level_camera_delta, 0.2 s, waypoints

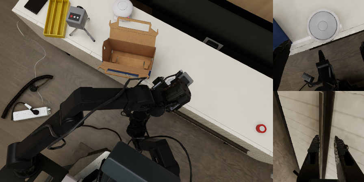R 68 997 116, 39 59 70, 31 -80 51, 23. L 130 732 137, 38 82 42, 64 9 -76, 100. Camera 869, 0 98 18, 100 0 0

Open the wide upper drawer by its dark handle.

R508516506498500499499 L498524504494500499501
